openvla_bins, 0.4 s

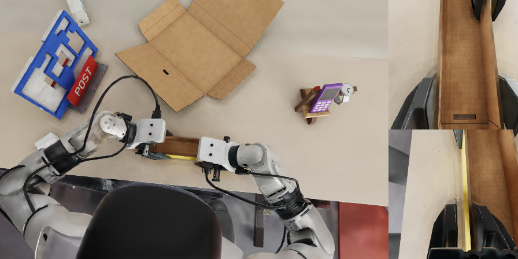R 13 76 677, -70 14 70, 11 -95 30, 13. L -65 42 686, 72 29 64, -12 95 -29, 49. Camera 684, 0 -29 -96

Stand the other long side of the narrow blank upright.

137 122 108 128 129 128 45 128 128 128 128 128 128 117
